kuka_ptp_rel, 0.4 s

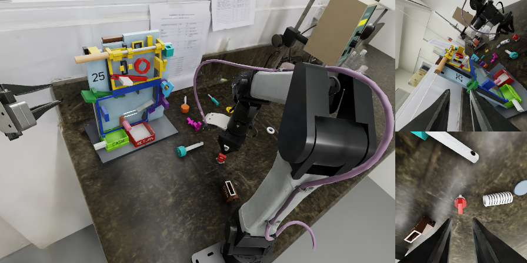R joints -24 96 61 -54 0 -63, 261 -347 75, 2 0 -100, 62 -78 1, 28. L joints 0 91 45 43 71 60, 367 71 267, 32 -95 -2, -53 -16 -83, 28. Camera -34 6 597, 54 -41 -74, -41 -89 20

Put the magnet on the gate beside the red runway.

R: PTP_REL {A1 -0.04, A2 0.33, A3 -0.04, A4 0.43, A5 0.05, A6 -0.16}
R: GRIP(29.0)
L: GRIP(27.9)
